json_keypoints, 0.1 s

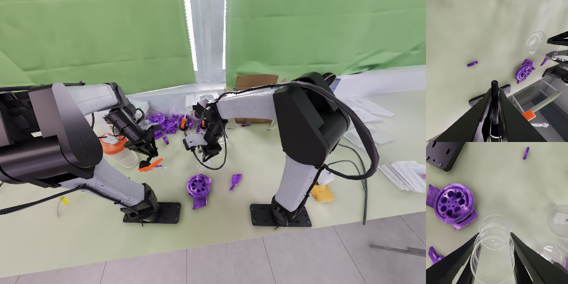R 212 56 68, -23 39 -89, 88 47 -3, 48. L 190 244 115, -23 -38 -90, -4 -92 40, 12. Camera -81 -8 544, 61 3 -79, 2 -100 -2
{"right": {"points": [239.9, 9.1, 175.2, 181.8, 39.9, 69.2, 241.7, 71.5, 67.2]}, "left": {"points": [216.7, 289.2, 222.4, 188.9, 229.2, 121.1, 190.2, 258.3, 108.4]}}

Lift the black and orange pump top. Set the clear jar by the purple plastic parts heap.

{"right": {"points": [242.7, 12.7, 175.8, 187.9, 45.5, 69.5, 242.8, 75.4, 68.8]}, "left": {"points": [212.5, 287.6, 224.9, 184.3, 227.0, 124.5, 184.7, 250.7, 113.4]}}
